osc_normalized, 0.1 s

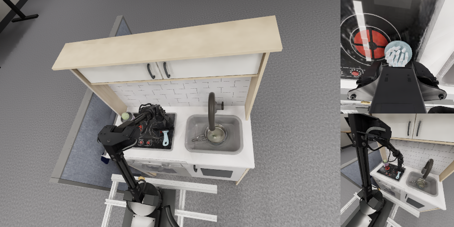R 276 -6 22, -29 -4 -96, 14 -99 0, 50. Camera 5 -251 746, 44 28 -85, 15 -96 -24

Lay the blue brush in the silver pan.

[0.000, 0.000, 0.000, 0.000, 0.000, 0.000, -0.76]
